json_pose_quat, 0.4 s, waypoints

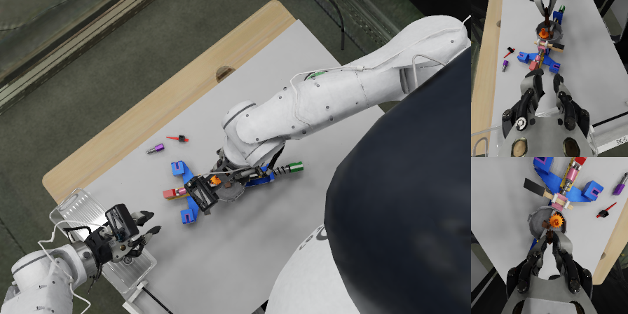R 310 8 107, 0 26 -97, 100 -2 -1, 10. L 329 208 116, -11 -86 -50, -99 13 0, 18. Camera 189 84 1082, 14 -12 -98, -63 -78 0
{"right": {"position": [0.310, 0.008, 0.107], "rotation": [0.095, -0.709, -0.692, -0.092], "gripper": 0.010}, "left": {"position": [0.329, 0.208, 0.116], "rotation": [0.375, 0.574, -0.650, 0.328], "gripper": 0.018}}

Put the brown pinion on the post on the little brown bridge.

{"right": {"position": [0.305, 0.014, 0.106], "rotation": [0.095, -0.704, -0.698, -0.091], "gripper": 0.000}, "left": {"position": [0.330, 0.208, 0.117], "rotation": [0.374, 0.574, -0.650, 0.329]}}
